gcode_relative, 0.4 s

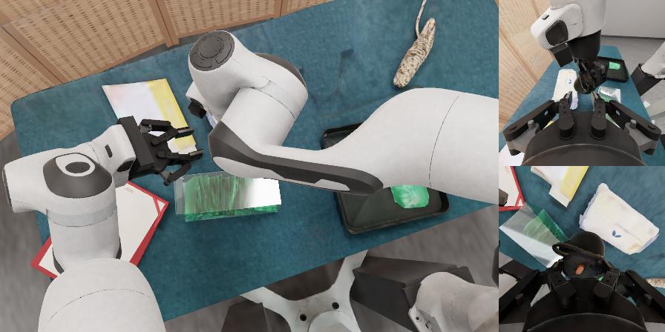R 502 82 190, -16 -11 -98, 65 -76 -2, 79. L 513 203 248, 10 -81 -58, -99 -13 1, 41. Camera 284 155 1022, 19 -6 -98, -32 -95 0

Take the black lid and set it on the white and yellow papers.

T1 G91 G1 X0.0 Y0.4 Z0.5 A0.0 B0.1 C-0.1 S39.0
